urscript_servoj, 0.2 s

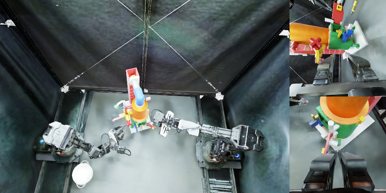R joints -20 -12 38 -10 25 9, 144 -99 150, 28 54 -79, 93 -36 9, 0. L joints -13 13 55 111 70 -83, 117 105 115, 75 -63 -18, -29 -7 -96, 32. Camera -207 7 1226, 44 -2 -90, 4 -100 4
servoj([-0.3424, -0.2064, 0.6667, -0.1815, 0.4420, 0.1508]) # right
rq_move(255) # right
servoj([-0.2332, 0.2203, 0.9529, 1.9327, 1.2210, -1.4485]) # left
rq_move(123) # left

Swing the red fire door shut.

servoj([-0.3550, -0.1777, 0.6806, -0.1384, 0.4092, 0.1054]) # right
